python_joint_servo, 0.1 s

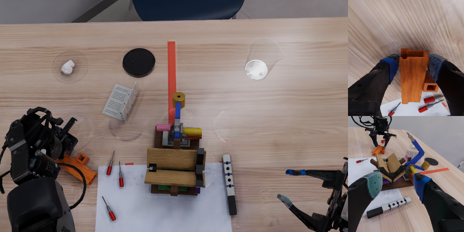R joints -4 60 -36 63 -1 31 76, 215 -195 188, 44 90 -4, 89 -43 16, 38. L joints -35 -9 -21 34 -10 34 63, 312 252 12, 0 0 -100, 83 -56 0, 35. Camera 125 2 814, 33 -1 -94, -3 -100 0
right.servo_j([-0.067, 1.047, -0.624, 1.102, -0.010, 0.534, 1.324])
right.gripper.move(0.038)
left.servo_j([-0.607, -0.151, -0.370, 0.588, -0.170, 0.597, 1.104])
left.gripper.move(0.035)

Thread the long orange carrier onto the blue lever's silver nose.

right.gripper.move(0.037)
left.servo_j([-0.610, -0.153, -0.371, 0.578, -0.173, 0.595, 1.098])
left.gripper.move(0.020)
